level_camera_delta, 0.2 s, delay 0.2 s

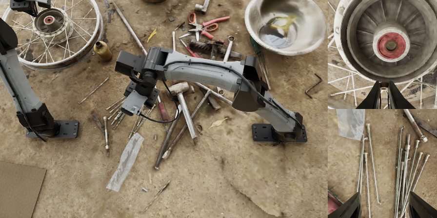R -104 679 227, -34 91 -25, -88 -21 43, 57. L -534 641 607, -5 100 7, 10 7 -99, 12. Camera 767, -1 96 29, 100 1 0

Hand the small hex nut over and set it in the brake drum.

R506513494500497495501 L494511491493502499497
